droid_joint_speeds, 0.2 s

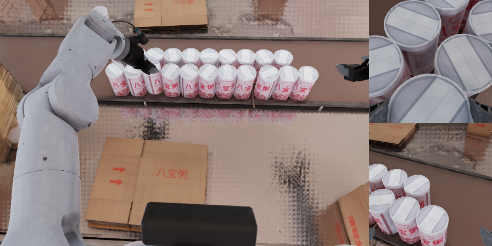R joints -43 -13 47 -83 67 35 26, 560 -396 302, 76 33 -57, 39 -92 -2, 82. L joints -2 -76 64 -24 -108 16 -53, 657 176 159, 35 -44 -83, -77 -63 1, 62. Camera 9 4 880, 51 6 -86, 6 -100 -3

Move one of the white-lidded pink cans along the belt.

[0.00, 0.00, 0.00, 0.00, 0.00, 0.00, 0.00, 0.01, 0.01, -0.02, 0.03, 0.02, -0.02, 0.00, -0.01, 0.75]
